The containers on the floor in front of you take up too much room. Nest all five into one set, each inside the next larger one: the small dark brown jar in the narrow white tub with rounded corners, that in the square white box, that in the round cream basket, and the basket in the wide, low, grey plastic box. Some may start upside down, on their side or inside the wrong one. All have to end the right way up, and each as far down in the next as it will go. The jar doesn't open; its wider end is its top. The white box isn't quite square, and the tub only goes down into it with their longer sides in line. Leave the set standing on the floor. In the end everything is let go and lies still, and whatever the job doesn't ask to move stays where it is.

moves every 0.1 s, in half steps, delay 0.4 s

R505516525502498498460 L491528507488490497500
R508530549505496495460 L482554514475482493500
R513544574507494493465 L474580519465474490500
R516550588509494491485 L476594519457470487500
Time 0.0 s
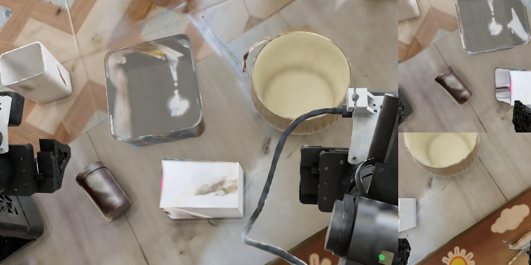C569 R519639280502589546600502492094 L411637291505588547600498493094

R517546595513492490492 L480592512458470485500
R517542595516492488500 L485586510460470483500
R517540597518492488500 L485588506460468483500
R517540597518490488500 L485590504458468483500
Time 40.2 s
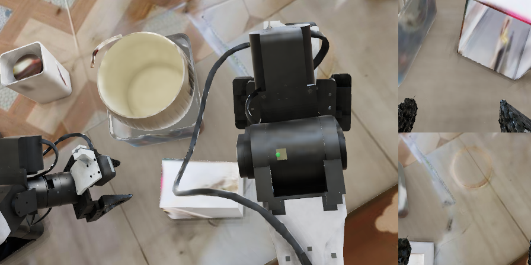C569 R502642307505582557600499493093 L422694290566571524540494408071

L531522443490526487500
L529520443489524489500
L529520441489524489500
L528518439487524488500
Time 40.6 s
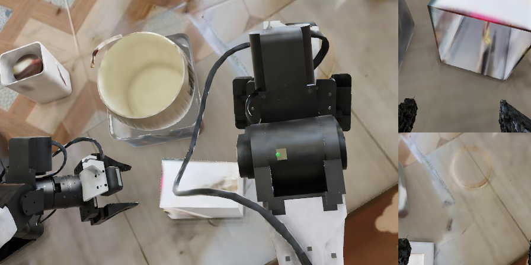C569 R502642307505582557600499493093 L427695286572568517523500403071

L526518439487524488500
L525518441485524488500
L525518441485522488500
L523516446483518490500
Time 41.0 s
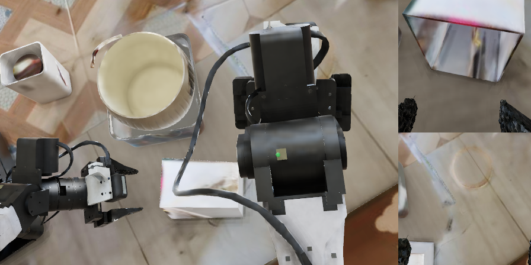C569 R502642307505582557600499493093 L429695284574567513515503401071

L518514452483514490500
L514514453483510490500
L513512455483508490500
L513512457483508490500
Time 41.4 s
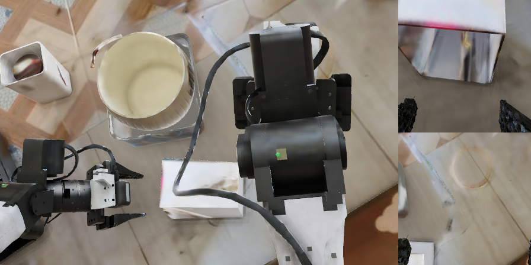C569 R502642307505582557600499493093 L431696282575566508508504400071

L513512457483508492500
L511510463485508492500
L507506473489506495500
L504502484494502497500
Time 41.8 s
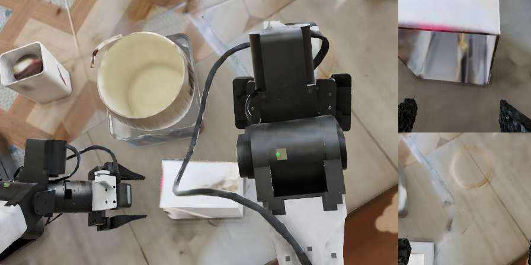C569 R502642307505582557600499493093 L431697281575565507506503400071

L501500492
hold
hold
hold
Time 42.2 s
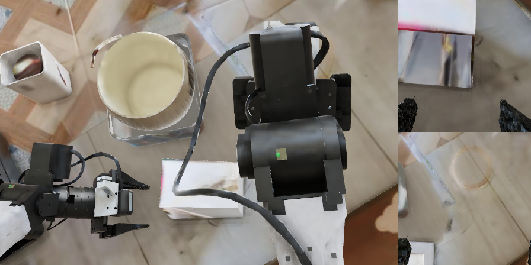C569 R502642307505582557600499493093 L433698277577563501503498400071

hold
hold
hold
hold
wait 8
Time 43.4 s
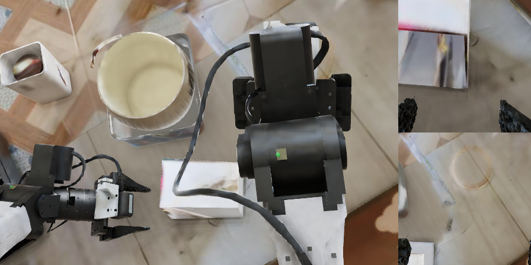C569 R502642307505582557600499493093 L433698276578563499502496400071

L516506498498498500462
L533508494498498502462
L531508496500498502480
L531510508
L528512519506494501500
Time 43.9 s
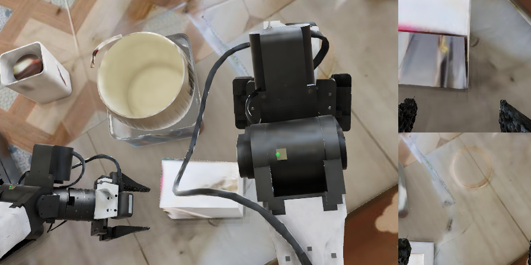C569 R502642307505582557600499493093 L433698276578563499502497400071

L530514518506494501500
L526514519506494501500
L522514519506494501500
L518514520506494501500
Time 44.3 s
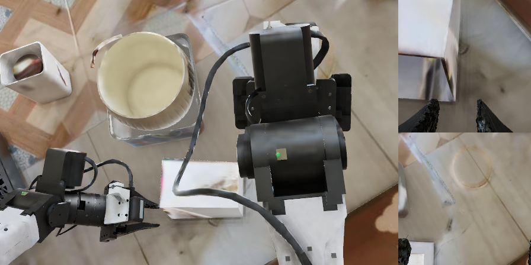C569 R502642307505582557600499493093 L438699272578563496501492400034

L518516518506496503500
L518516518504496502500
L518518516
L512518516
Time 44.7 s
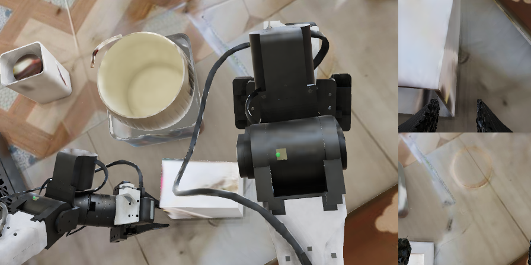C569 R502642307505582557600499493093 L442699272578562497501493400034

L506518515
L502516514
L500516514
L501516512
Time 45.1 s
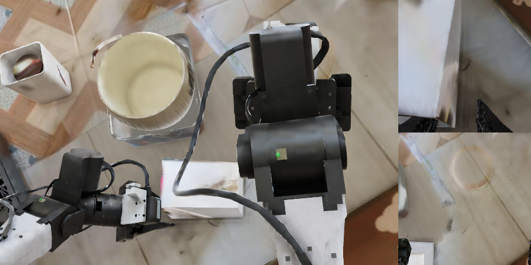C569 R502642307505582557600499493093 L445700273578562497501494400034

L501516512
L501514510
L501508506
L500502504
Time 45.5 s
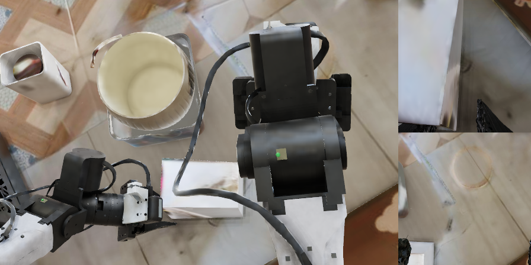C569 R502642307505582557600499493093 L445700273579562498502494400034

hold
hold
hold
L500500500500500500466
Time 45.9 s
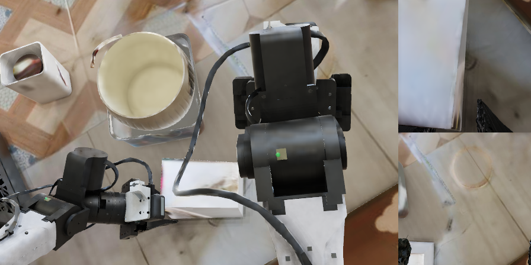C569 R502642307505582557600499493093 L445702274578563499503494400034

L500500500500500500466
L500500500500500500486
hold
hold
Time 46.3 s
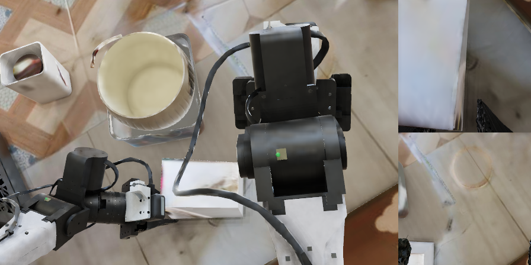C569 R502642307505582557600499493093 L445702274578563499503495400024

hold
hold
hold
hold
